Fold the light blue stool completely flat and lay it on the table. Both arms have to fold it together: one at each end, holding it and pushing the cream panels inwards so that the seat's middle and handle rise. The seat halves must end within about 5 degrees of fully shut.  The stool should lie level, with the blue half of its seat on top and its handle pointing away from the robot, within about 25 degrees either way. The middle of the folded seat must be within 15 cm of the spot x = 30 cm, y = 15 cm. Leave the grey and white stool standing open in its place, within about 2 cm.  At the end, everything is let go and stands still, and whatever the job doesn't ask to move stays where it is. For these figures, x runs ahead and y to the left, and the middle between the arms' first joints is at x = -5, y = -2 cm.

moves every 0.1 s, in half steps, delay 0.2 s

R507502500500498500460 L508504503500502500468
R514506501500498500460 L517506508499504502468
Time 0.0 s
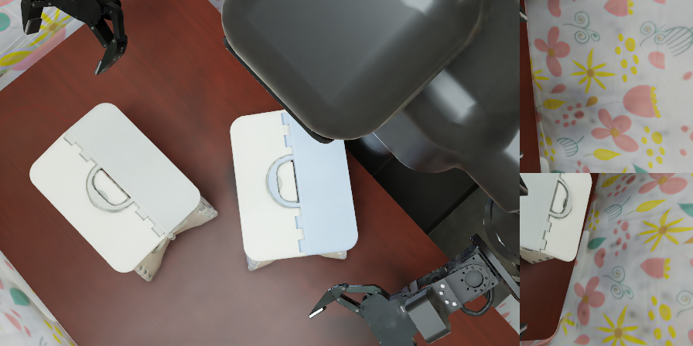C579 R430716331458557429414500551108e527686411 L519716231418525449448499585108e630673307

R533514500497494500460e520446530 L538520516499508502474e538462461
R548520499497490500460e524424541 L553530523497510500492e547450445
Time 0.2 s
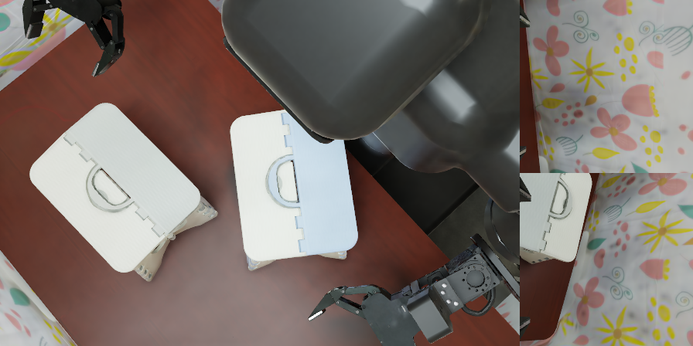C579 R430716331458556429414500550091e527685411 L520716231417524450448499586092e631672307

R575538507500486497460 L572548535497516498500
R589542505498482499460 L581554542497520500500
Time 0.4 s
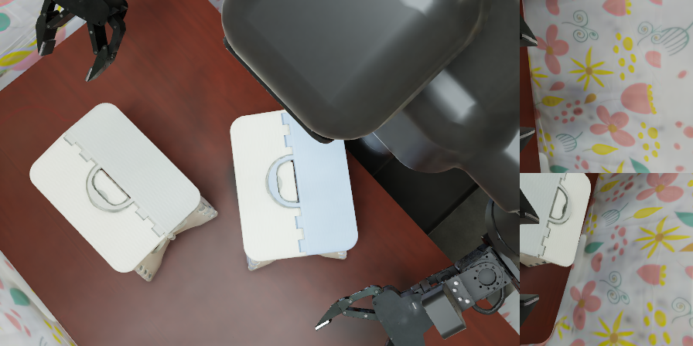C579 R433716330459554427412499548063e530680414 L523717233415522452451499587076e634668304

R606552506497480498460e522404530 L583566549498522499500
R614556506497478498473e500408536 L581572552500524497500e516490462
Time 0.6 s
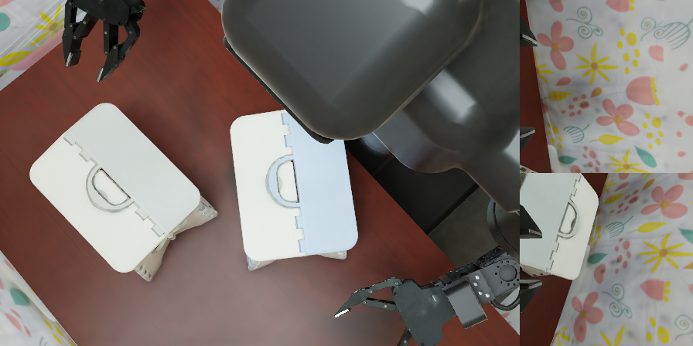C579 R441719330463553424409498543035e533671417 L530721237412520458457500590076e637664300

R625564511496474495489 L570576556501526496500e512504459
R622564508495472496500 L558580562500528493500
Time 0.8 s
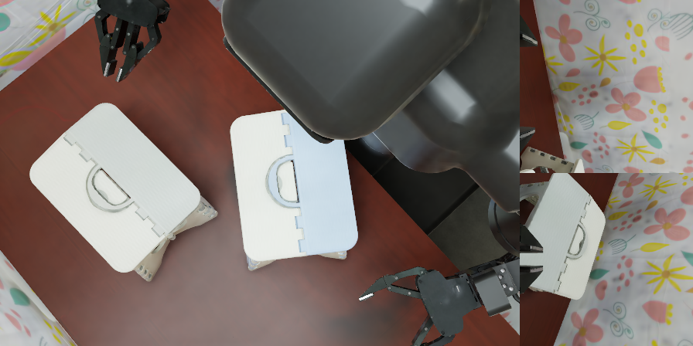C579 R451723330468551420407498536006e536663419 L538726242408519465464501593076e638662298

R622566508495472496500e468474526 L538580562499528492500
R621564507494472498500e453486532 L528582562500528490500
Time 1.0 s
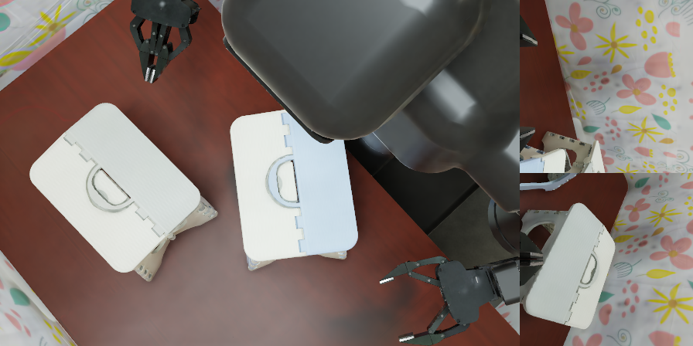C579 R463729331477550417403498526000e535657421 L545734248406521474474501597076e639663294

R627568509495468496500 L513582563501528488500
R622568508495468496500 L503584562500528487500
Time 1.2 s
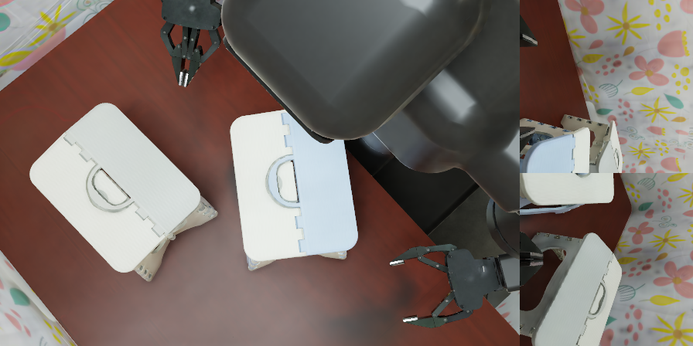C579 R474735331485548413401499516000e533655423 L549742255404524484484502599076e639666292

R606560506496472499500 L490574555499524489500
R593554503496476499500 L485566549499522489500
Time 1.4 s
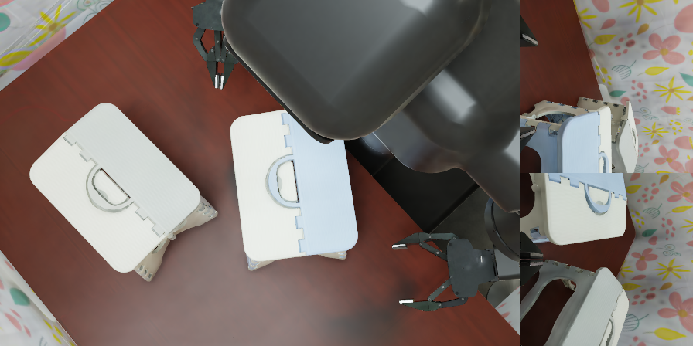C579 R487742332496546412400499505000e529656425 L550750262404528494494503600076e638670291

R573544503496480499500e476530502 L482554539500518490500
R559536502497484498500e475528503 L483544532500514490500
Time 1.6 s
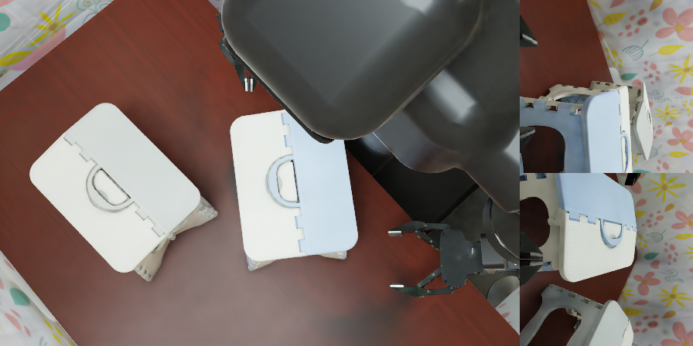C579 R496746333502545411400499497000e528659424 L549756266405531500501503600076e637673290

R540524500498488499500 L486530522499508494500
R526514499498494499500 L489518514500504497500
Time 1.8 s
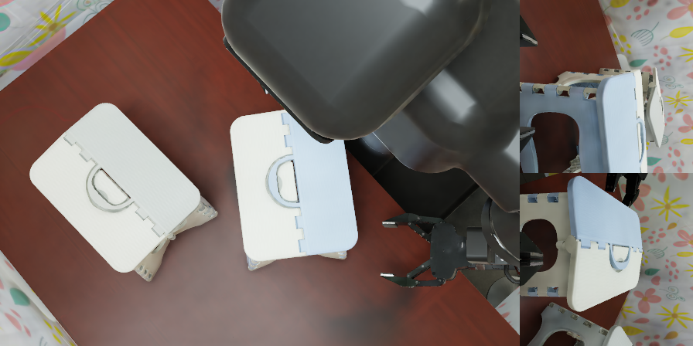C579 R505752333510544411401500488000e526663424 L547763271407536508509503600076e635677289

R510506500 L495508506
R503504500
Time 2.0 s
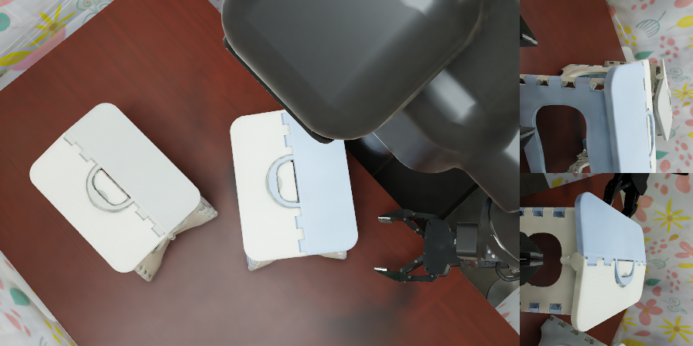C579 R509754333514543411401500485000e525664424 L546765273408538510512503599076e634678289

hold
hold
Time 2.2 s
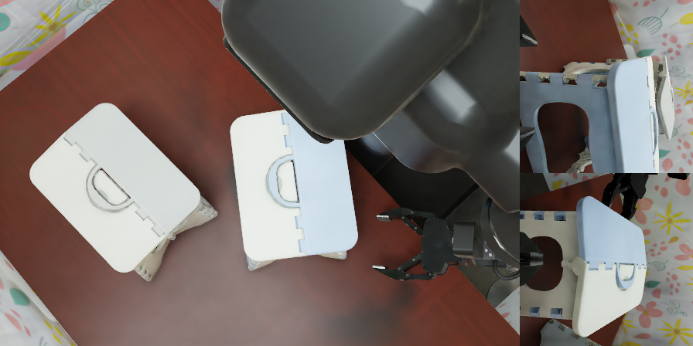C579 R509754333514543411401500484000e525665424 L546766274408538510513503599076e634678289

hold
hold
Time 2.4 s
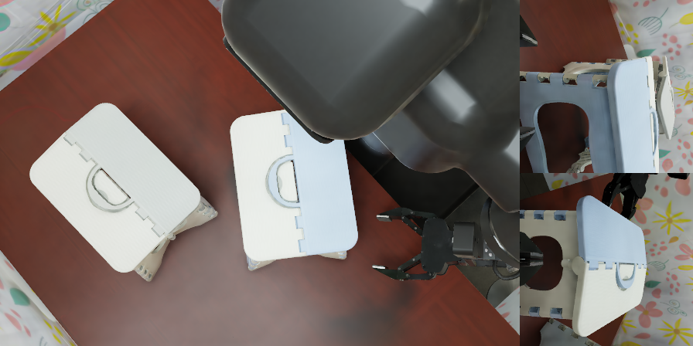C579 R509754333514543411401500484000e525665424 L546766274408538510513503599076e634678289

R501500496500500500504 L492500501
R500500490 L486502502
R499502479 L469502504499502502500
R500504470 L456504504
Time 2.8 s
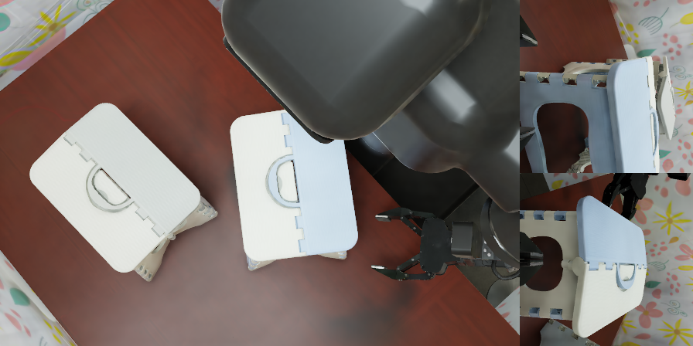C579 R509754333514543411401500484000e525665424 L545766274408538510512503599076e634678289

R501506463 L448504505
R501506463 L447504507
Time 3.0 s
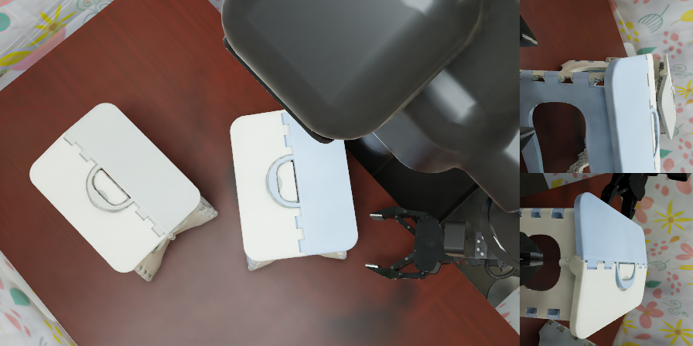C579 R509755331514544411401500484000e525666424 L542767274408539511513503599076e633680290

R501506463 L445506506
R502508464 L448506505500502500500
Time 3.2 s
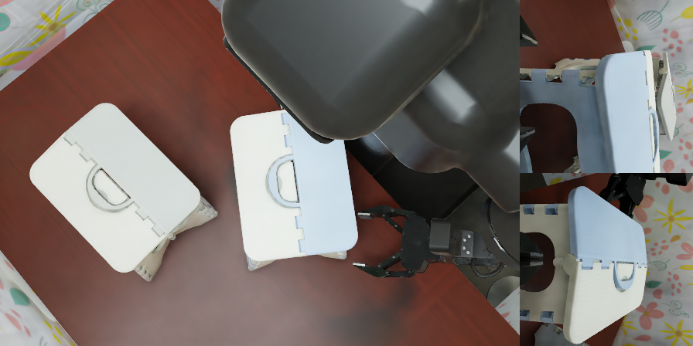C579 R510756327514544411401500484000e526668422 L537768275408539511514503599076e631682290

R502508468e488520496 L455506503
R502506474e484516501 L461504505
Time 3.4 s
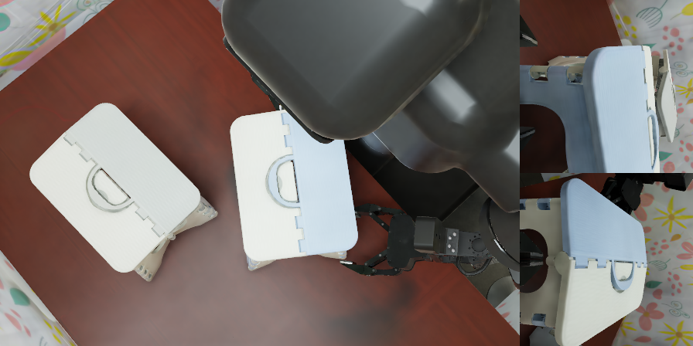C579 R510757324514544411401500484000e526670421 L532769276408539511514503599076e630684291

R502504484 L474502505499500502494
R501502488 L483500502499500502494e498508486
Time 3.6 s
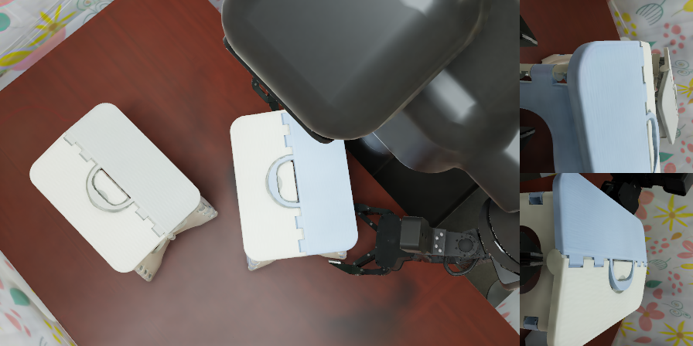C579 R510758321514543411401500484000e526672421 L528769276409539512514503599076e628686292

R499502494 L493500500500500500488e502504484
L496500502502502501488
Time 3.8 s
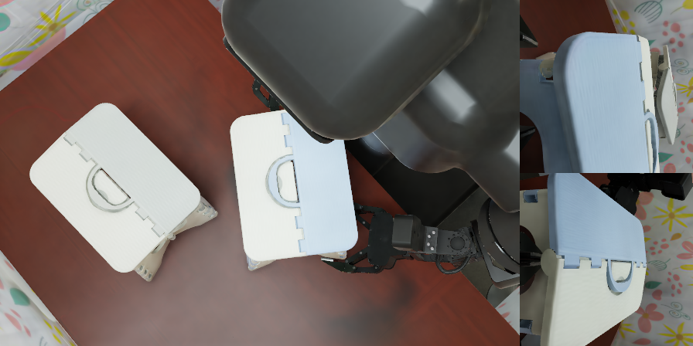C579 R510758320515543411401500484000e525673421 L525770277408539512514504599073e627687292

L497500500502500501488
L500502500500500500488
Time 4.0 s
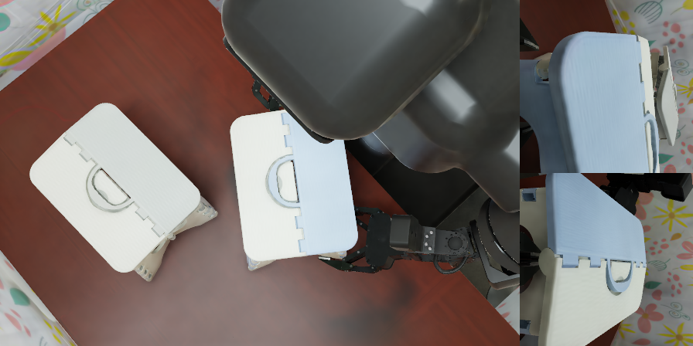C579 R510758319515543411401500484000e525673421 L525770277408538512514504599066e628688290

L502502501500500500488
L502502501500500500488
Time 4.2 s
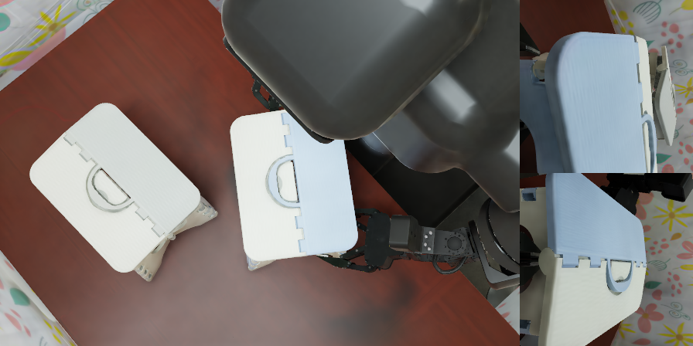C579 R510758319514543411401500484000e525673420 L524769277408538512514503599058e627688290

L503502500500500500488
L501500498500500500492
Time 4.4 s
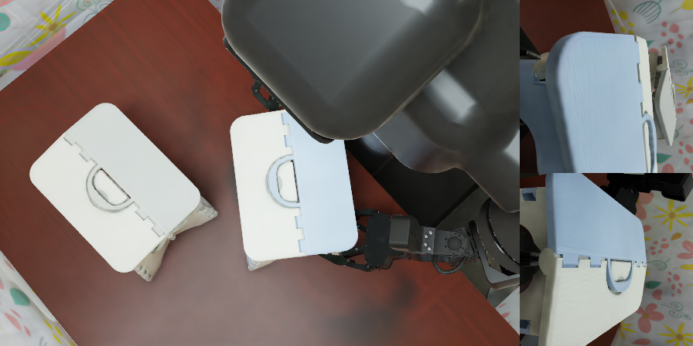C579 R510758319514543411401500484000e525673420 L524769277408538512514503599051e627688290

hold
hold
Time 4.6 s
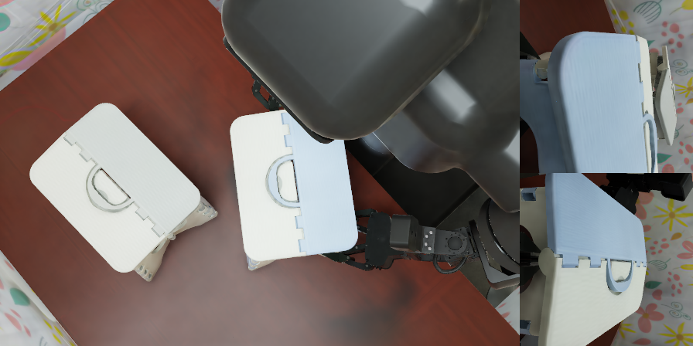C579 R510758319514543411401500484000e525673420 L525770277408538512514503599043e627688290

hold
hold
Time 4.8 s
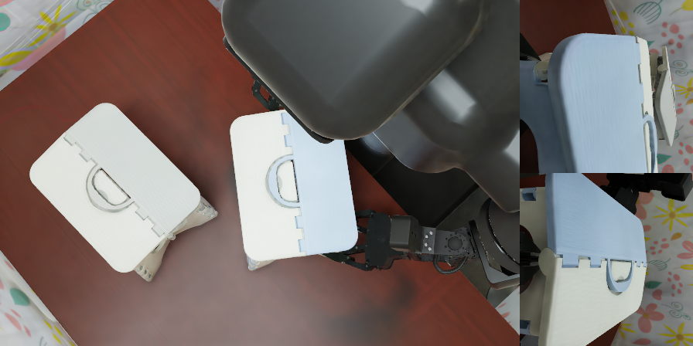C579 R510758319514543411401500484000e525673420 L525770276408538512514503599042e627688290

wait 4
R501500496499498502500 L502500501500500500495
R502500491 L503500500500502500505
R499500484500492500500 L507500500
R500498480500488500500 L510500503501504498500
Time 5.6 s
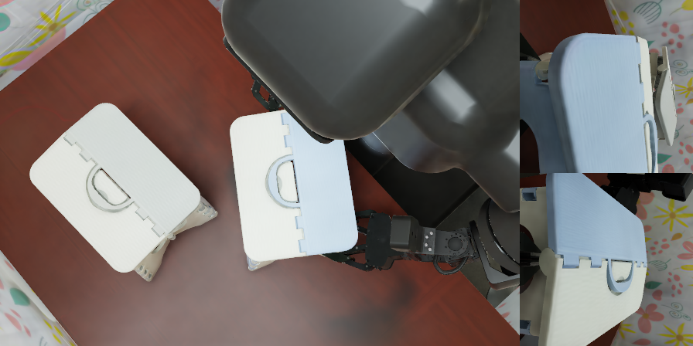C579 R510759319515543411401500484000e525674420 L525770276408538512514503599041e627688290

R496494469497484500500 L516500505502506497500
R497494465497482500500 L521500506502506497500
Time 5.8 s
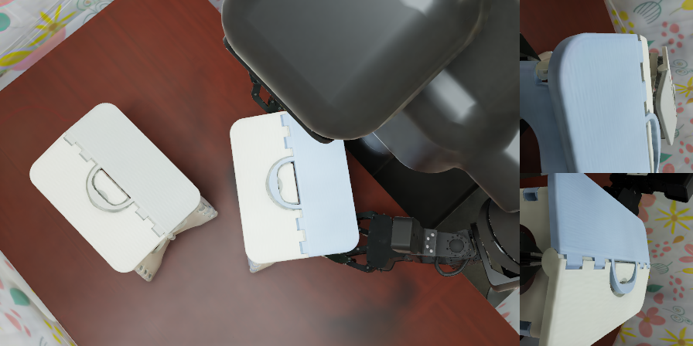C579 R510759318517544412402500481000e524675420 L525770276408538512515503599041e628688289

R493494460497478500500 L522500507502508497500
R494494458497476500500e456540492 L525502507504508495500
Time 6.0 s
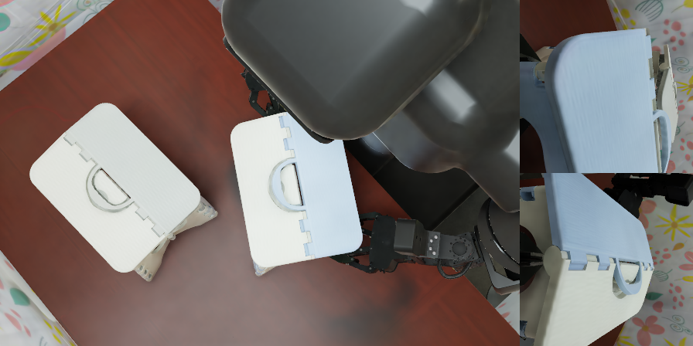C579 R510759315523544413403500475000e522677420 L527770276409539514517502599040e629687288

R497492455496476502500 L526502505504508495500
R500492454497476500500 L528500503502508497500
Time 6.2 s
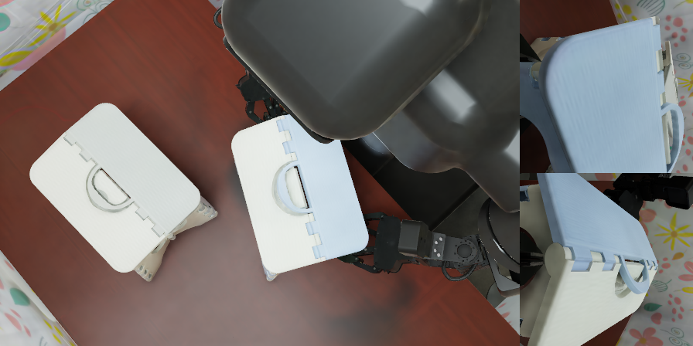C579 R510759312530544415406500467000e518681419 L529770276410540517519501598040e630686287

R503494457497476500500 L528500503502508497505
R503494457497476500500 L529500502502508497500
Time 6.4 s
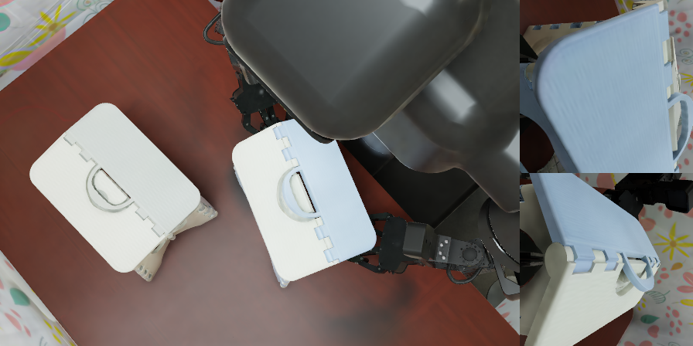C579 R510759308537544418409500459000e514685417 L532770277411541520522500598040e631685286

R507496458497476500500 L527500501502508497500
R507496458497478500500 L527502501504506495505
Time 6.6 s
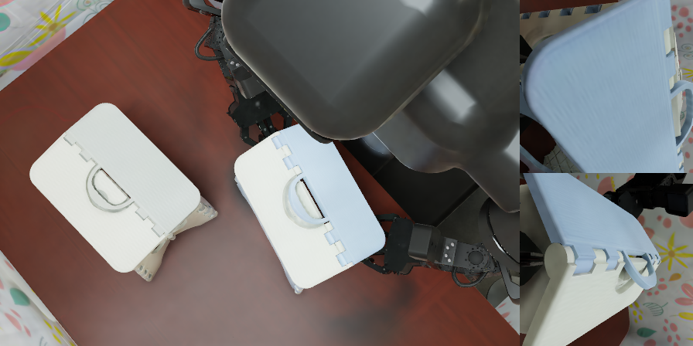C579 R510759304544543421413500451000e511689415 L534770277412541523525499597038e632683284

R508498466497480500500 L523502500502506497500
R509498469499482502500 L523502500502506497500
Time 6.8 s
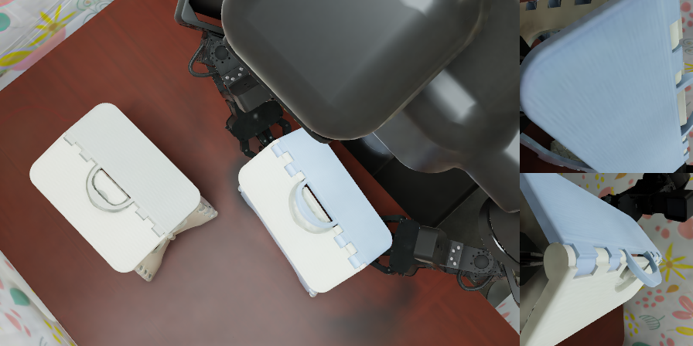C579 R511759300551543425417500444000e507693412 L537770277413542526527497596037e633682282

R507500475500486500500 L518502499502504497505
R506498479500488500500 L516502499
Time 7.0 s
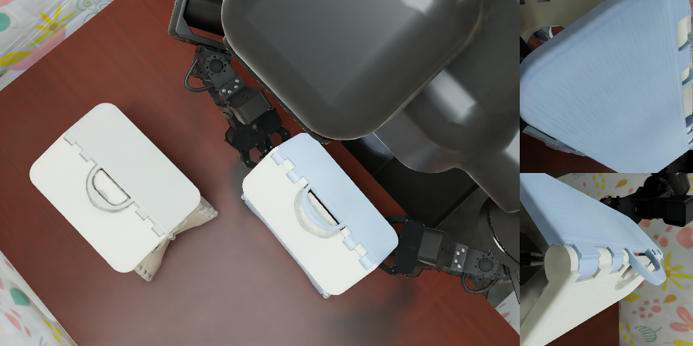C579 R512758297555542428420500440000e505696410 L538770278414543528529496596035e633682281

R503500487500492500500 L510502500
R502500491 L510502500501502498500
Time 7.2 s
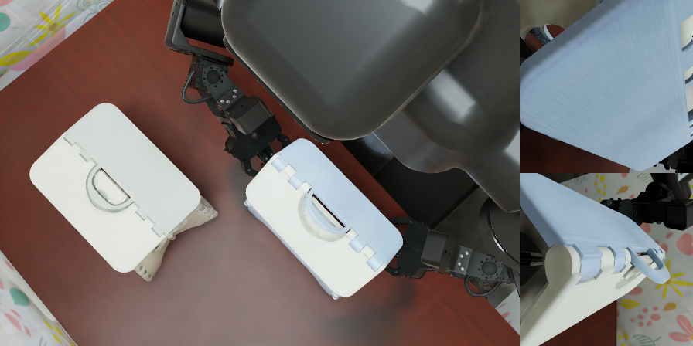C579 R513758294559543431424500435000e503699407 L540770277415543529531495595034e634681280

L507502500501502498505
L506502499
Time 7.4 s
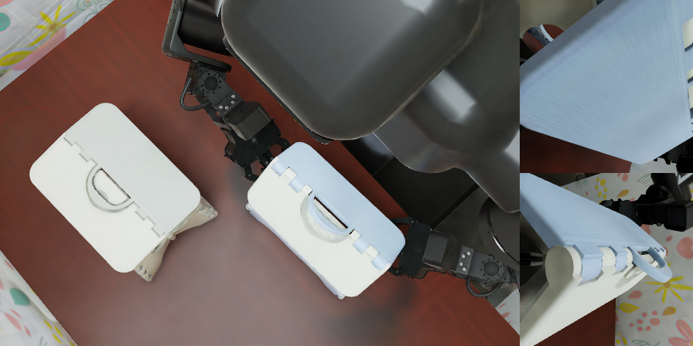C579 R513758293561543433426500433000e502700406 L541770277415543530531495595033e634681280

L503502500
L503502500
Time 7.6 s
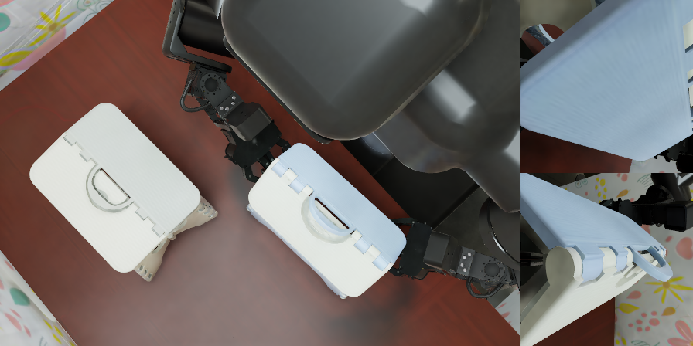C579 R513758293561542433426500433000e502700405 L541769277415543531531495595033e634681280

L503502500
L503502500
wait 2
R494498508500498500490 L503502500500500500509
R488498516
R474496531
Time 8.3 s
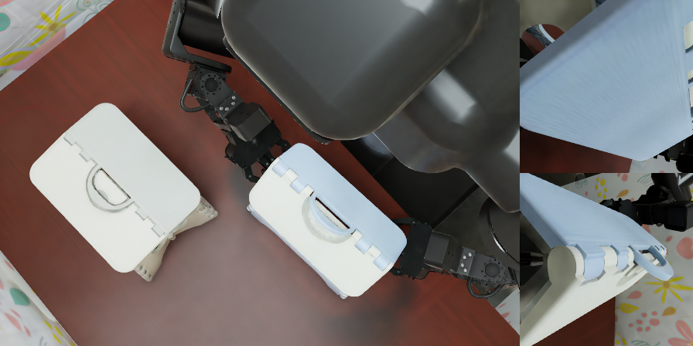C579 R513758293561542433426500433000e502700406 L541769277415543531531495595033e634681280

R468494541
R467492543 L501502498500498500518
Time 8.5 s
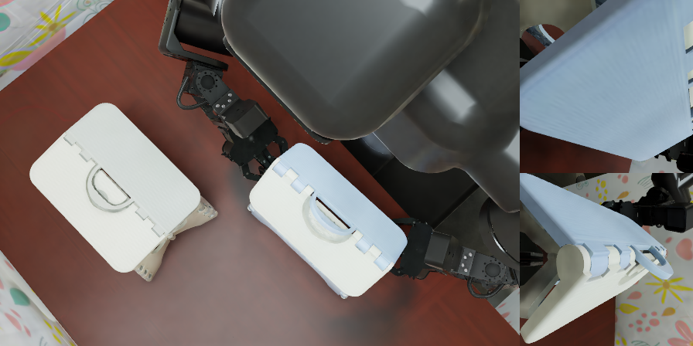C579 R512758295561542433426500432000e501699407 L541769277415543531531495595033e634681280

R470490540 L501502498499494502518
R480486530499502502540 L500496497499484504513
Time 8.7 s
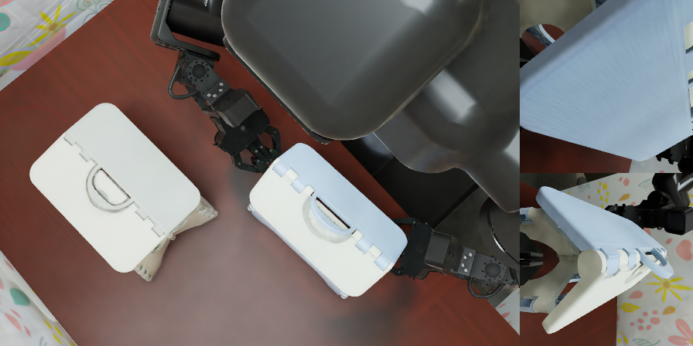C579 R508757299561542433426500432000e499697409 L542770277415544531531494595035e634681280

R488484519499502502540 L504494498498474506500
R498472509502498501540 L506494495497466508513
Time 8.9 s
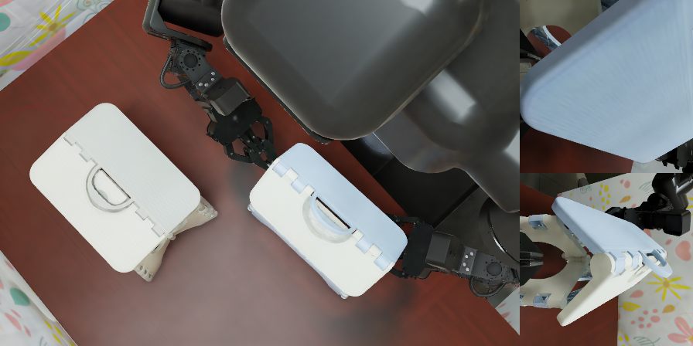C579 R506756302561542433426500432004e498695411 L542770277414543528529495596049e634680281

R501462506505498504540 L506496495498462509512
R502456504504496505540 L504496491497454510509
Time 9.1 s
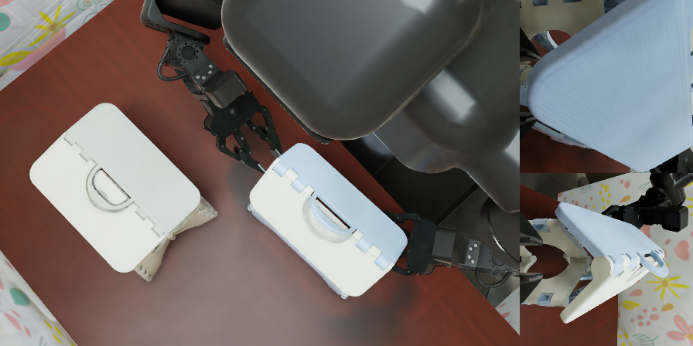C579 R505755304561543433426500433034e498694413 L543770277411542518519497598052e634680285

R504458505504496505540 L503494487496446512500
R504462501505496506540 L503494487495442514500
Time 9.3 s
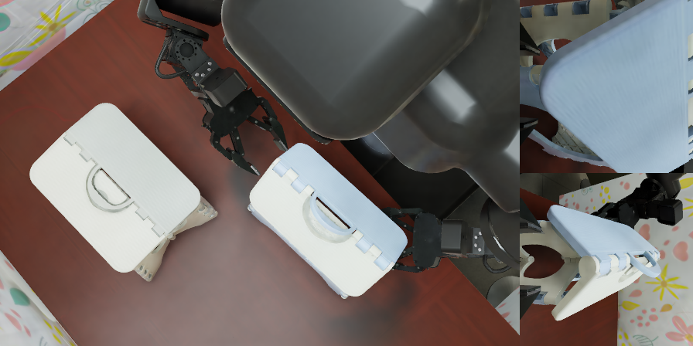C579 R505751304561545434427500432060e498692415 L544770276408539505504498600061e632680292

R510464497506496505527 L503496487492442514500e461522551
R513468490504496505514 L501498488490448513500e462528529
